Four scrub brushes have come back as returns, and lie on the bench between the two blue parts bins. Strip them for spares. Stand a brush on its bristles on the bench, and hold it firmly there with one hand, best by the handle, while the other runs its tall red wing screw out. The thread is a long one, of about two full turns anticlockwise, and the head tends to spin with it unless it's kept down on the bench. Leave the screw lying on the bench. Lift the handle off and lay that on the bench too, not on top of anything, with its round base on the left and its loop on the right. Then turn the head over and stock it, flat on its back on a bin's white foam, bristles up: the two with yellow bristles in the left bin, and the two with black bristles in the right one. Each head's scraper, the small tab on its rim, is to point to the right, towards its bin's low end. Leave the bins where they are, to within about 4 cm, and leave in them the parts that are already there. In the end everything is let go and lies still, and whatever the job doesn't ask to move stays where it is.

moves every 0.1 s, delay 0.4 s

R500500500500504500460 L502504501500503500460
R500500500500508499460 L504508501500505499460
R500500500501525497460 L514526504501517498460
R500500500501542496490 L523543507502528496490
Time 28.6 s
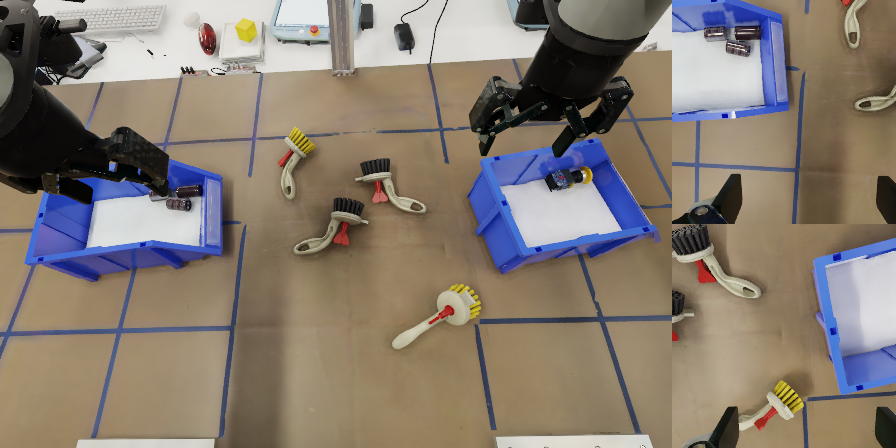C565 R558596317499599489600500493090 L436585301501599510600499506090

R500500500502561494460 L534563509504541495471
R500499500502575493460 L542578511506551493487
R500499500503584493464 L547587512509557493500
R500499500503589493464 L550593513510561493500
R500499500503592493471 L552595513513562493500
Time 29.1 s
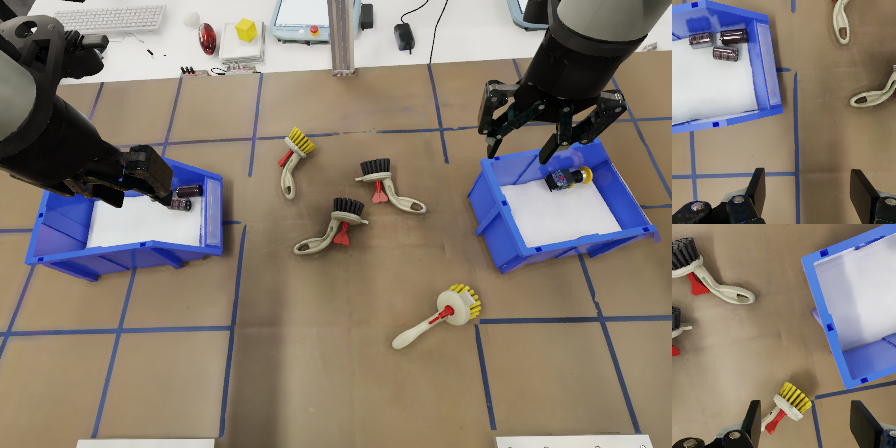C565 R558596317499599490597499475056 L438590302503599511600497494055

R500499500503595493485 L552596513514562493500
R500499500503597494500 L552596512517561493500
R500499500503600495500 L552595512518561494500
R500499500503602496500 L545583510517553495500
R500499500503605496500 L539571508516545496500
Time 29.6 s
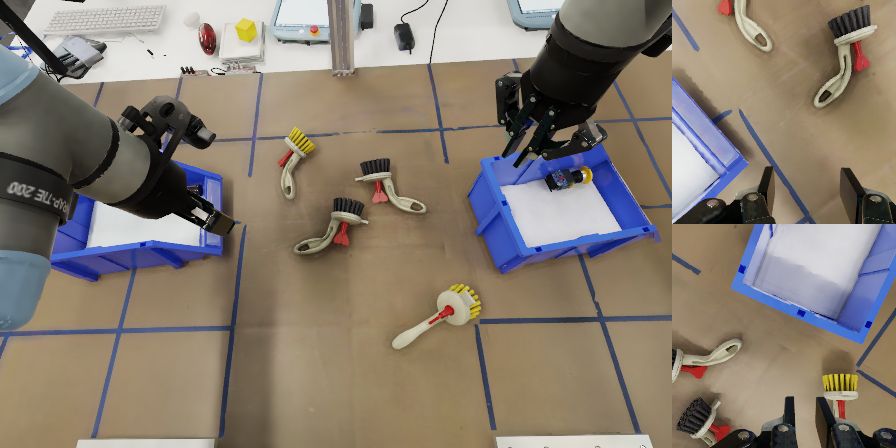C565 R558596317499600493546494411015 L452616306518598513580494440048

R500499500503602497500 L527550505512531497500
R500499500503599497500 L518532503508520498500
R500499500503583498500 L510518501504511499500
R500499500503566499500 L506509500502506499500
R499499500502546499500 L503504500501503499500
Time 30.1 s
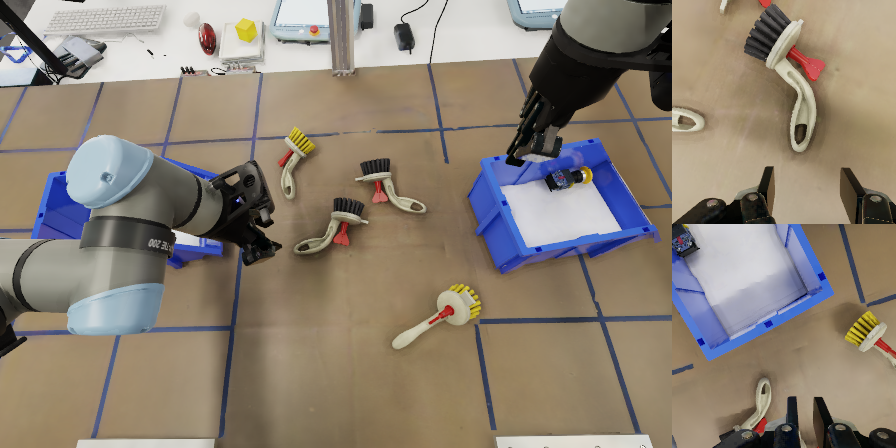C565 R558596317499600496460496408014 L466642310532594515533504406048

R499499500502527500500 L502502500
R499499500501514500500
R500499500501506500500
hold
hold
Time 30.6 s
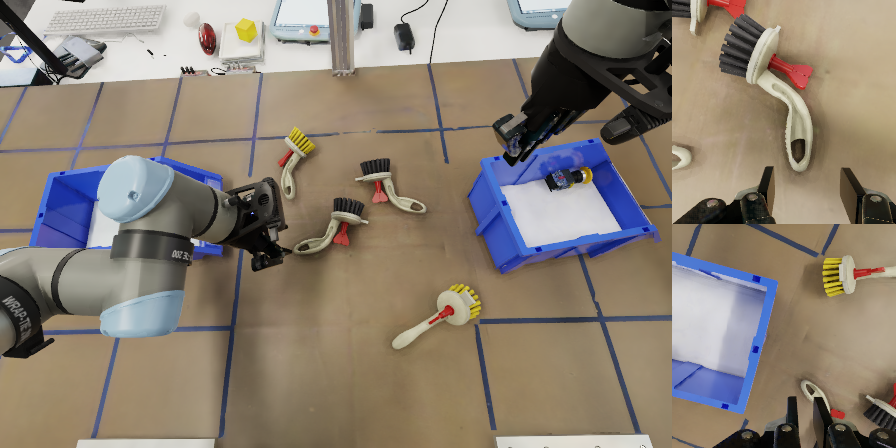C565 R558596317500600499408499461014 L470648310535592515520508402048

hold
hold
hold
hold
hold
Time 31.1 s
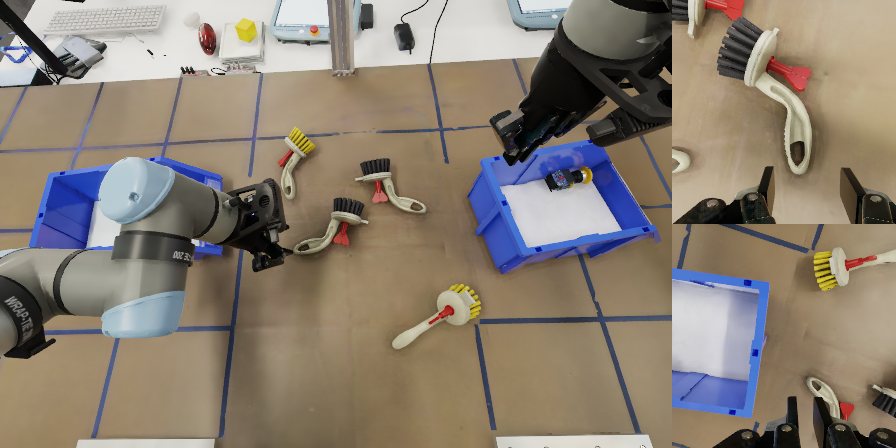C565 R558596317500600500405500469014 L470648310536592515519508402048

L502505501501499502500
L504510502503499503500
L510524504505498506500
L516538505507498508500
L519548508506498507500
L520554510505499505500
L517549509503499503500
L514542508
L511532505
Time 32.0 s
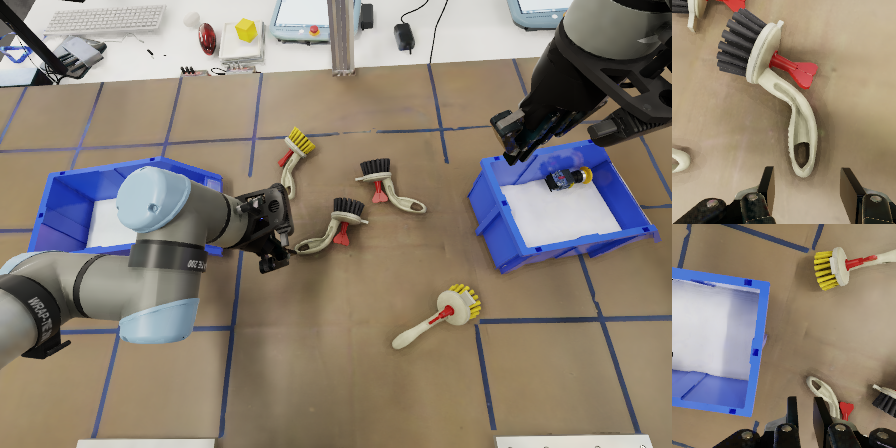C565 R558596317500600500405500469014 L472653311532593519521513403048

L508525504
L506517503
L505511502
L503506501500501500460
L502504501500501500460
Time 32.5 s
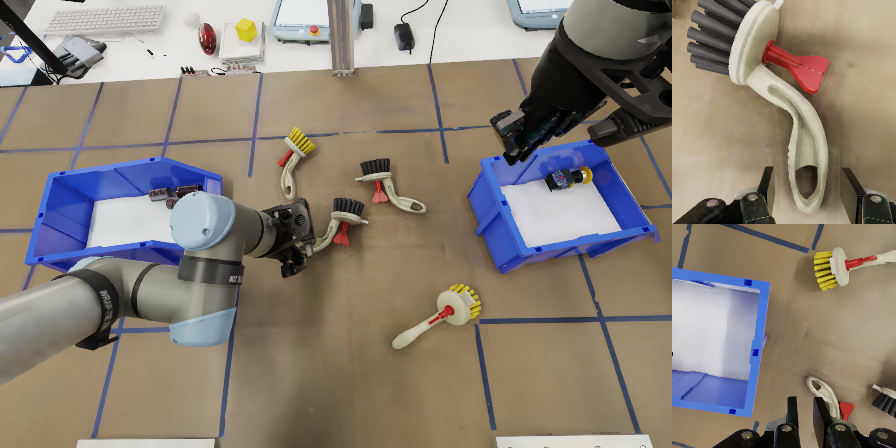C565 R558596317500600500405500469014 L476666314528593522522516404048

L502502501500501500460
L502501500
L502501500500500500464
L501501500500500500470
L501501499500500500470
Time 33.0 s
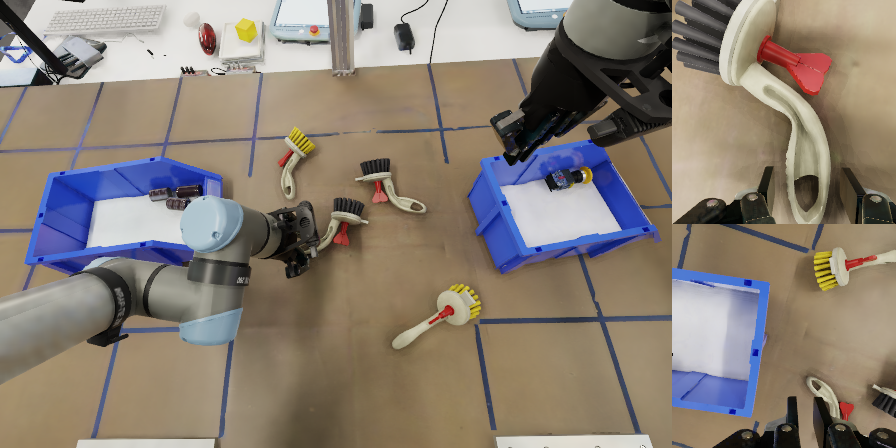C565 R558596317500600500405500469014 L477670314528593522522516404042

L500501499500500500470
hold
hold
hold
hold
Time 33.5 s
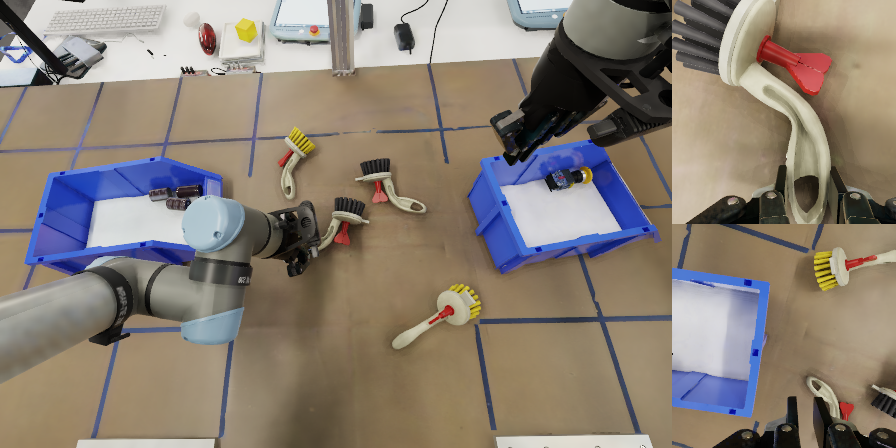C565 R558596317500600500405500469014 L478670315528593523521517404030

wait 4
R495502498500506500500 L499492499
R491504497500512500500 L499483499
R477513491500532500500 L500469498498500500490
R464521486499549500500 L500455499496500500490
R451528481499567500500 L502456495484500501490
R442534477499580500500 L504460491472500502490
R436537475500588500500 L507463486456500504490
R432540473500594500500 L509464481445501506490
R428542471500599500500 L510463478436501509490
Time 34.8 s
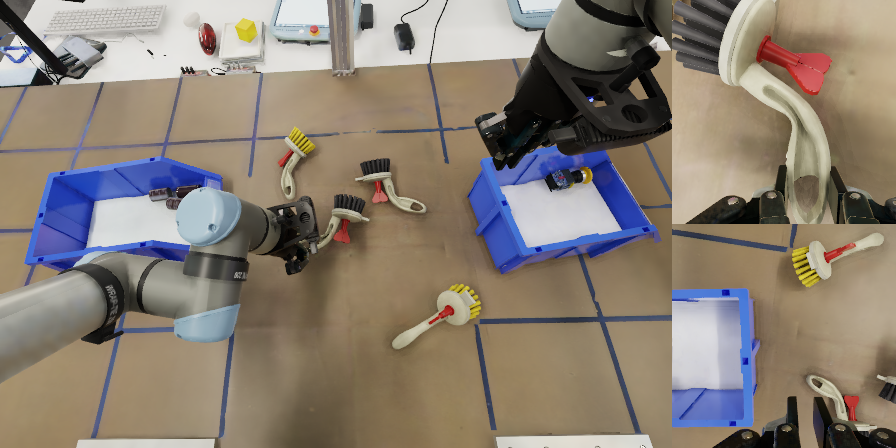C565 R553598315500600500400500491014 L478664314528594520521515403030

R423545469500605500500 L510462475431502511490
R419547468500611500500 L511459474427502514490
R417549466500615500500 L511456473423503517490
R428542471500599500500 L509463478437503515490
R424544469500605500500 L509461478435505518490
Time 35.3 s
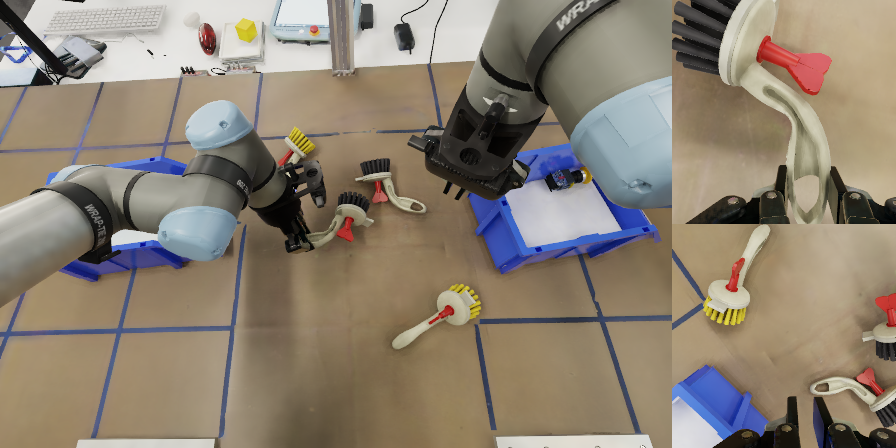C565 R537607310500600500421500561014 L480655311524595480520475405030

R421546467500610500500 L509460479434507520490
R425547469500604500500 L509461481437509521490
R429548470500599500500 L508463483440510520490
R441554475500582500500 L506476487453509516490
R453560479500565500500 L504490491465507512490
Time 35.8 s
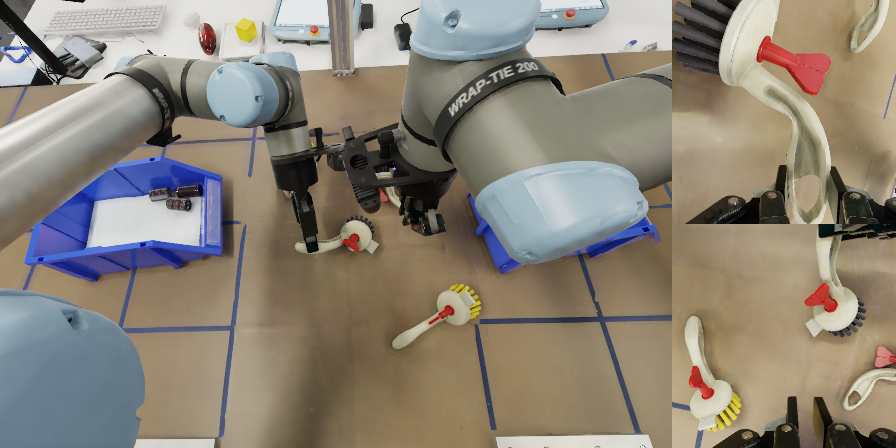C565 R522616304500600500484500599014 L483646304510566425526426438030

R465555484500548500500 L502502495479505508490
R478547489500531500500 L501511498488503505490
R488531493500517500500 L500510499494501502490
R494518496499508500500 L500508500497501501490
R497510497499504500500 L500504500
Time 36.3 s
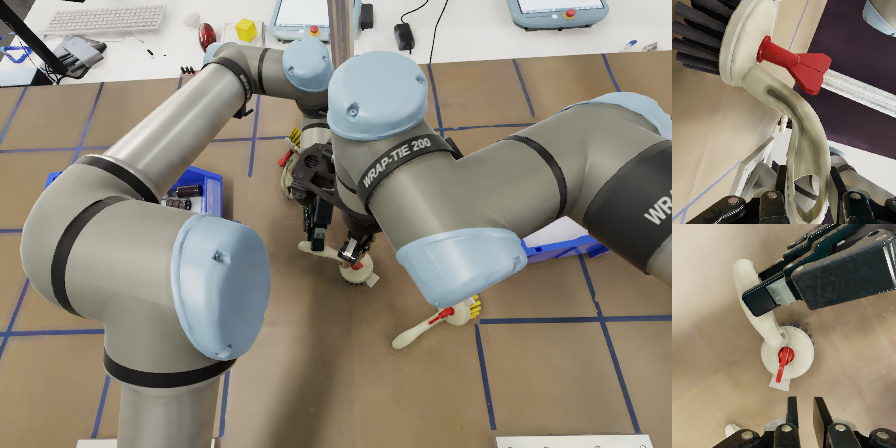C565 R506628298500600500555500583014 L485638300494517402538409483030

R499505498
R499503498
R500502499
hold
hold
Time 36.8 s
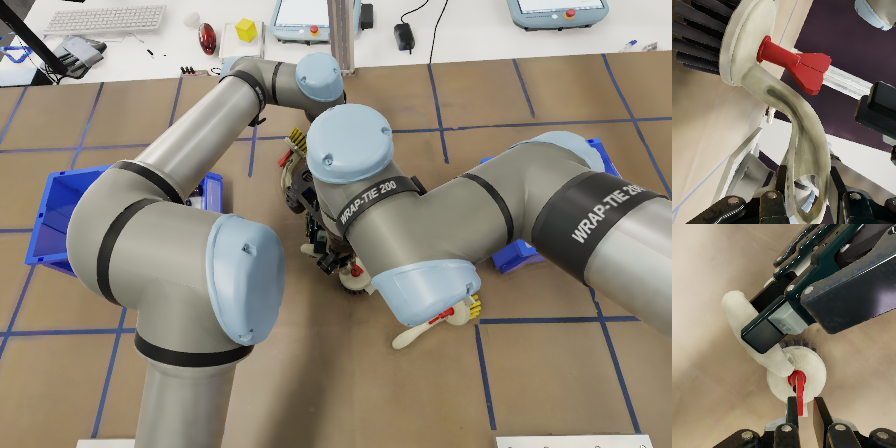C565 R502637297500600500571500571014 L485640299492509401541409489029

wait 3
R500503500 L499503500
R501506499 L500506500
R502516498 L500509500
R503525496 L500512500
R503528496 L500512500
R503529497 L500511500
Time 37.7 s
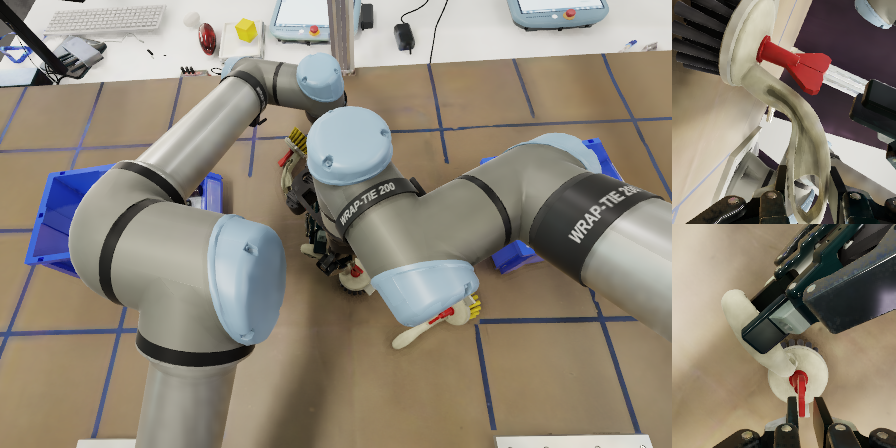C565 R502638296500600500571500570014 L485640299492508401541409489029

R502526498 L499510500
R501524499 L499509500
R501522500 L500509500
R501520500 L500509500
R501516500 L500508500
